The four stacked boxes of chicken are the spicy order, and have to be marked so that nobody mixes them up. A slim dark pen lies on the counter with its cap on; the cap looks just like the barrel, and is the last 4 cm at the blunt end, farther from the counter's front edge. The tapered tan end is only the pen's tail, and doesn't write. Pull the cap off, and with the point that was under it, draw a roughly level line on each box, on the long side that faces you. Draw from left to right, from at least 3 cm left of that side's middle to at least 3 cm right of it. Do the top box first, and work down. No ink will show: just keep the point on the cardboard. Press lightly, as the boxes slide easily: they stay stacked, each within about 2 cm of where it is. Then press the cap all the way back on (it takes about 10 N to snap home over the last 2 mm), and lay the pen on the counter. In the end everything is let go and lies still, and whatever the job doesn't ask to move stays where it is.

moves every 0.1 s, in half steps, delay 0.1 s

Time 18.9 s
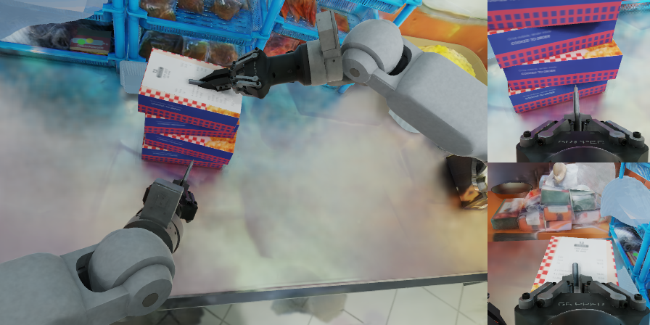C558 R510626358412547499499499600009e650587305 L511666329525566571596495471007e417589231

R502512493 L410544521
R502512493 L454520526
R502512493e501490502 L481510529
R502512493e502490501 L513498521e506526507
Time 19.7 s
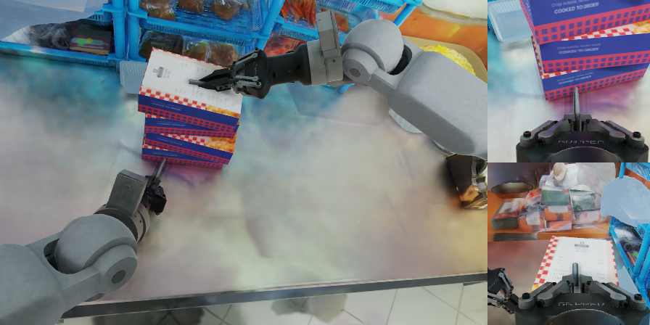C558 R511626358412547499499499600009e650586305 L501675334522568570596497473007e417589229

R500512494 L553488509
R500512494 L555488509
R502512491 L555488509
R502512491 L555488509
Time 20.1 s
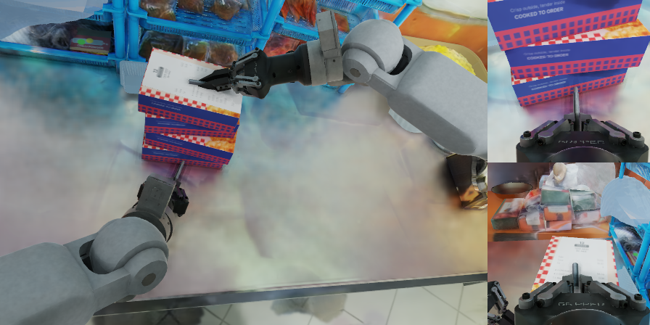C558 R511626358412547499499499600009e650586305 L511675334522568570596497473007e420597234

R500512494 L553488509
R500512494 L542490508e523538514
R500512494 L533490507e519532507
R504486493 L514492492
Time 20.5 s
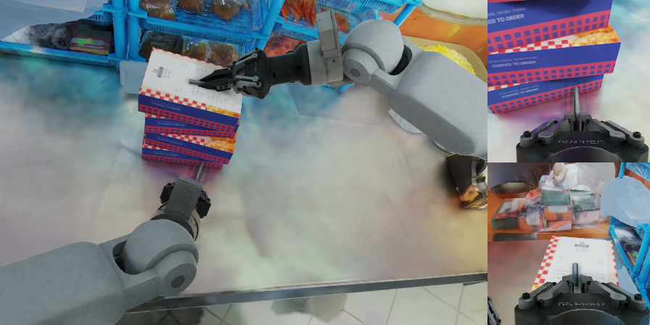C558 R511626358412547500499499600009e650586305 L520674334523567570596496472007e425604238

R506460492 L503492474
R539458471500490500491 L497482449500502500494
R572462453501482502491 L501472429500506500494
R598486443500480500491 L507442427500526500494
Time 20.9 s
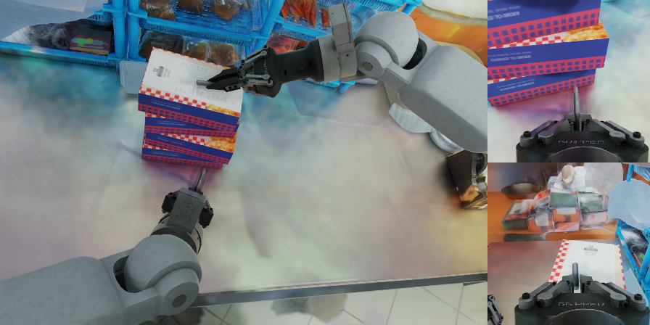C558 R516621353412548494494501600009e655583304 L521672327523567571596497472007e423602234

R603498432502478501491 L512424429498546499494
R597516421502478499491 L504408451502556499494
R592530416500476500491 L503408461502560501494
R579544407500476500491e547524446 L498410467502560501494
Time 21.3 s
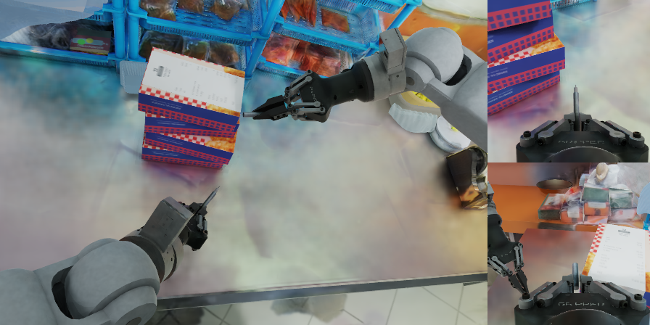C558 R537622339414548481478500598009e668580294 L524657313547567557580495441007e415581224

R573554409499478498491e542530446 L499410469502558501494
R555548410498478501491 L502422479501550504494
R545544420500480500491 L513428488502546501494
R507526441500488500491 L528452508502526499494
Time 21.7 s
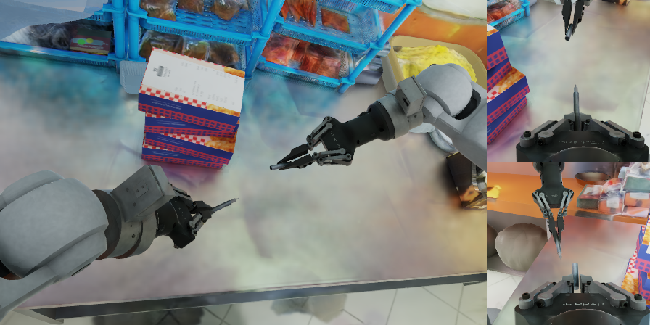C558 R551632321419548467463500593009e675584285 L526640304566568533549495413007e413569217

R472510462 L533476526502506501494
R471498481 L525488513
R488498489 L508492506
L501498504
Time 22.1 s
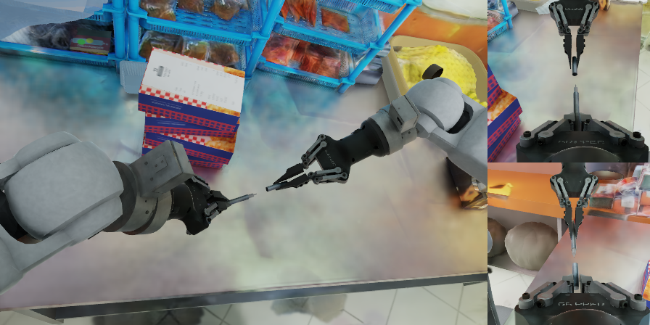C558 R549635314420548464459501591009e676585284 L531636307568568529542496409007e413574223

L501498502
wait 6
L502498501
L504498501
L511498503
L519500507
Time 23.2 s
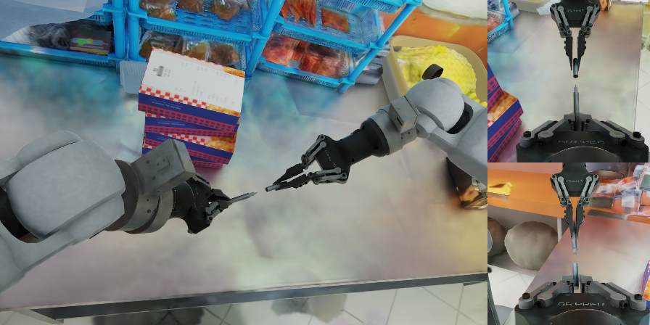C558 R549635314420548464459500591009e676585284 L532635307568567529542497409007e414575224

L522500510
L522500510
L521500508
L521502508
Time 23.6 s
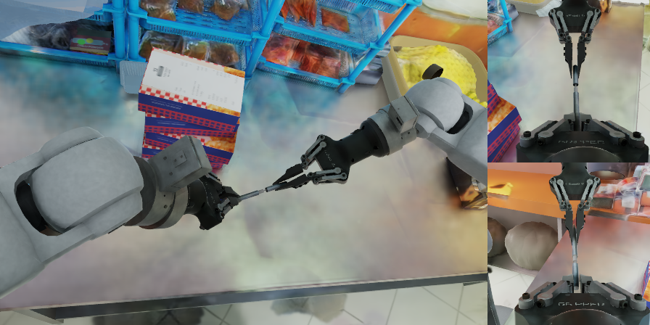C558 R549635314420548464459500591009e676585284 L536635309568568529542497409007e415579229

L522500510e505500530
L521500508e505496530
L519502507
L521500508
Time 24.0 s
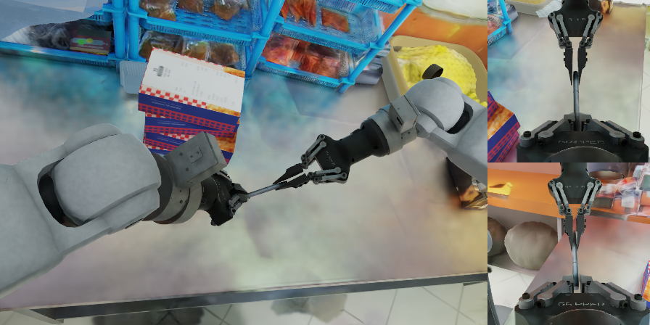C558 R549635314420549464459500591009e676585284 L540636311567568529543497410007e416580235

L521496506
R496496495 L520494504
R493494492 L517494501
R491494490 L515492500
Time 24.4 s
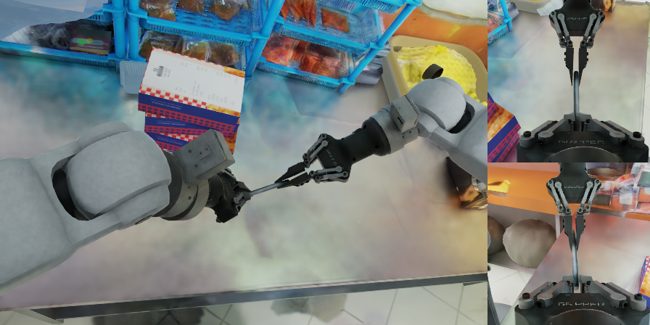C558 R550636315420549465460500592009e677585283 L541636312566569529543497410007e416580238

R491492490 L512492498
R491492490 L512492498
R491492490 L512492498
R491494490 L512492498
R491494490 L512492498
R491492490 L512492498
R491492490 L503492495
R491494490 L493492490
R491494492 L491494490
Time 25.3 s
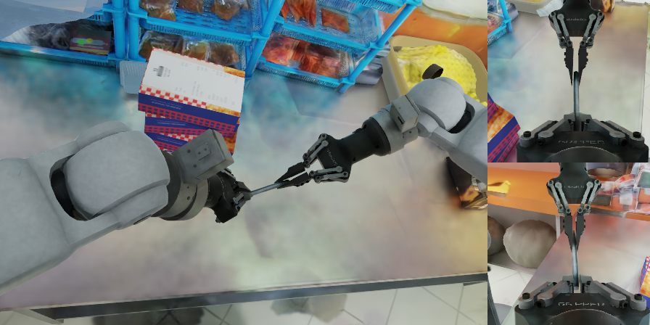C558 R550636315420549465460501592009e677585283 L541636312567568529543497410007e416580237

R496498495 L491498492
L497500497
L498502499e498488501
Le499488502
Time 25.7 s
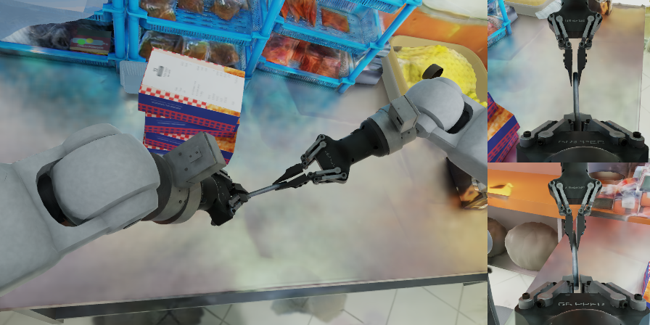C558 R548635314420548464459500591009e676585284 L540635310568567529542497409007e415578234

hold
hold
hold
R501502502500500500525
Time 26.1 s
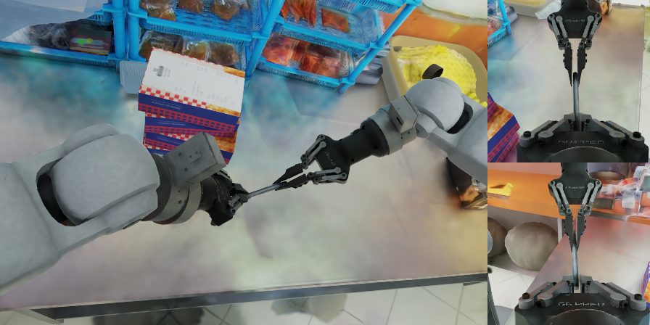C558 R548635314420548464459500591009e676585284 L540635310568567529542497409007e415576234

R501500502500500500525
R501500502500500500521
R500500500500500500507
hold
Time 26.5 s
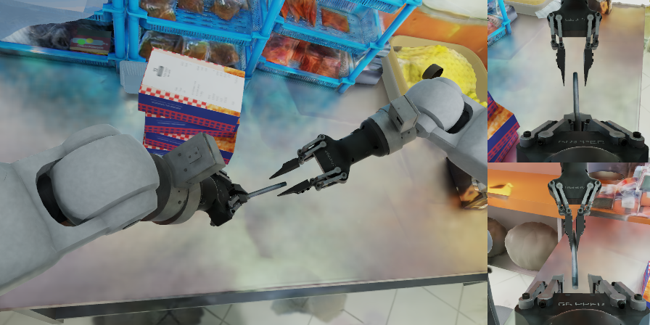C558 R549635314420548464459500591033e676585284 L539635310568567529542497409007e415576234

hold
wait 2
R517496507500500500507 L483500493
R536492516500500500508 L466500485
R557486529502502499517 L444514479500492500494
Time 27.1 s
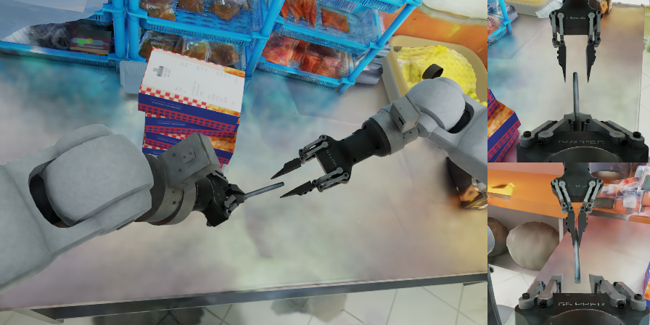C558 R551635314420548463458501591037e677585283 L537635310568567529542497409007e414574231

R567480536502502501514 L431530473499486498494
R558480535501502502516 L427562478498474501494
R546486528500502500509 L432584489498462501494
R523490514500502500505 L438596487496458499494
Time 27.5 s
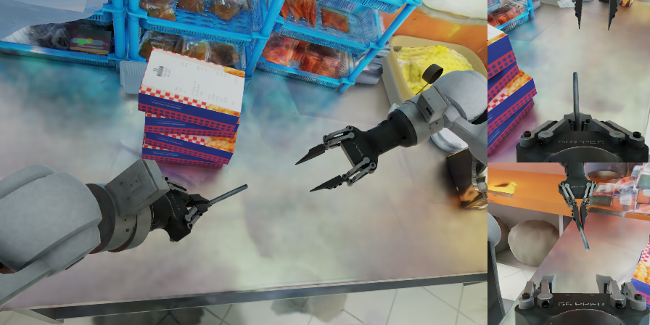C558 R563632320420548464459500591056e680582280 L522644308563567540556498417007e413567216

R507494508 L438598487496456499494
R499496502 L440596489496460501494
R499496502 L445596490496462499494
R499496502 L465586494498476499494
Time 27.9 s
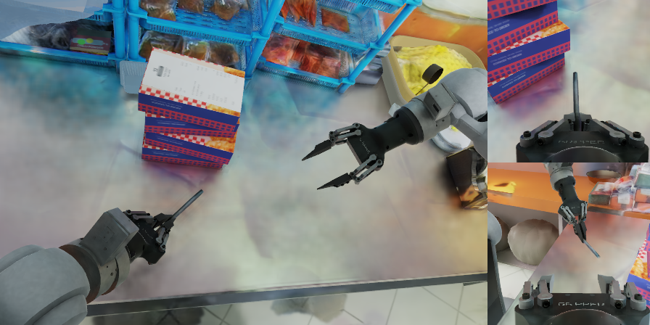C558 R565632321420548464459501591059e680582279 L510660307549567555576497435007e413564212

R499496502 L481580491498488501494
Re501484504 L491558498
Re501482504 L497544497
L498520501
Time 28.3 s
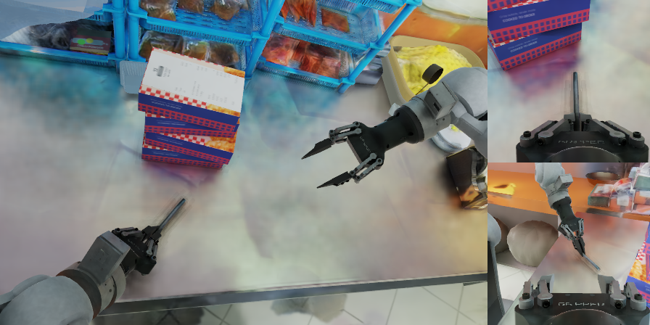C558 R564631321420548464459500591059e680581280 L505676307542567561584497445007e413570218

L498508499
hold
hold
hold
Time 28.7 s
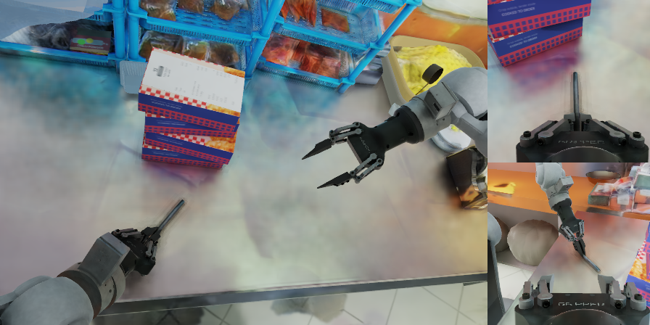C558 R565631321420548464459500591059e680580280 L505678307542568561584497446007e413571219

L502500499500500500524
L502500499500500500524
L502500499500500500519
L502500499500500500506
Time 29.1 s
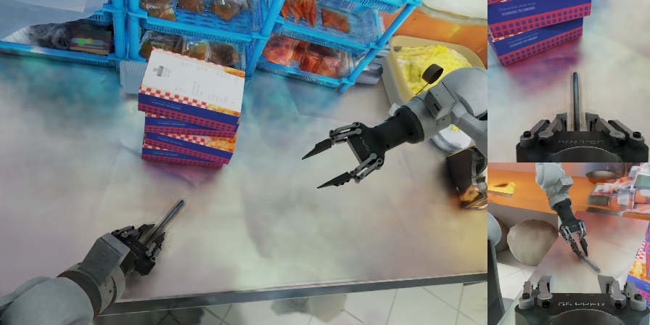C558 R565631321420548464459500591059e680580280 L505678307542568561584497446025e413571219

hold
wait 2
L496484495500500500506
L493468490500500500506
L489444484500500500514
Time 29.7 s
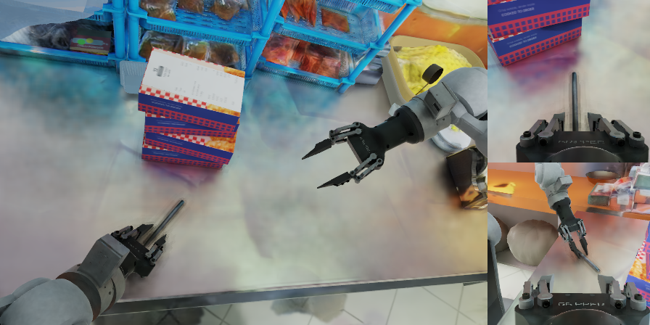C558 R565631321420548464459500591059e680580280 L504677306542568560584497446033e413569217

L488428481500500500511
L488422481502500499517
L490422480501502498512
L493440483501502498512
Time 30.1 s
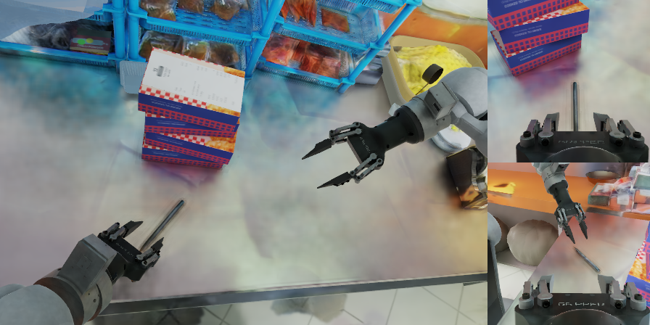C558 R565631321420548464459500591059e680580280 L501663301542568560584496446050e414558207

L493454492502500499507
L498476494
L500490500
hold
